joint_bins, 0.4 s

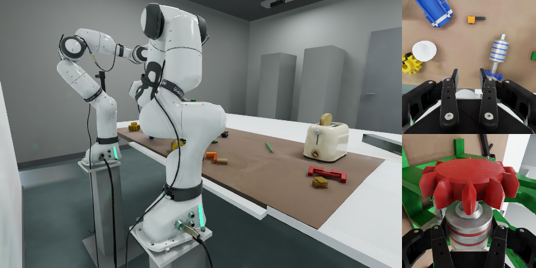R joints 49 12 25 -120 -68 106 28, 342 66 146, 80 -24 -55, 57 4 82, 57. L joints -13 -40 7 -140 4 99 -9, 341 414 272, 0 0 -100, 8 -100 -1, 37. Camera -346 -914 327, 62 75 -22, 77 -64 0

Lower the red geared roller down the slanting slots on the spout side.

126 131 127 129 125 130 129 50 128 128 128 128 128 128 128 110
